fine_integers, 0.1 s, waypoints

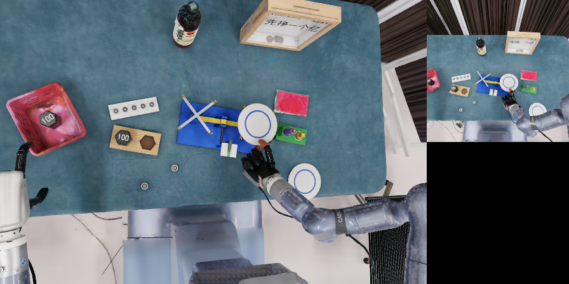R 393 -102 94, 100 -8 1, 1 1 -100, 5, tips -10 102 112, -26 115 136, -29 76 89, -43 78 74, -58 79 61. L 330 454 198, 48 -39 -79, 87 10 48, 104, tips 11 65 141, 23 160 143, 23 80 76, 40 82 68, 57 81 60. Camera 350 246 894, 5 -25 -97, -3 -97 25
39348,-10155,9399,-11590,12626,-12617,550,-1017,10242,11210,-2607,11492,13578,-2933,7581,8949,-4275,7754,7353,-5777,7874,6116,33003,45445,19808,17511,17504,841,10400,1114,6470,14125,2347,15982,14269,2341,8041,7642,3989,8159,6833,5669,8066,6014

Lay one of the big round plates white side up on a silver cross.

39263,-10281,7991,-11544,12678,-12557,0,-1039,10209,11285,-2611,11548,13598,-2933,7581,8949,-4275,7754,7353,-5777,7874,6116,33003,45446,19808,17511,17504,841,10400,1114,6470,14125,2347,15982,14269,2341,8041,7642,3989,8159,6833,5669,8066,6014
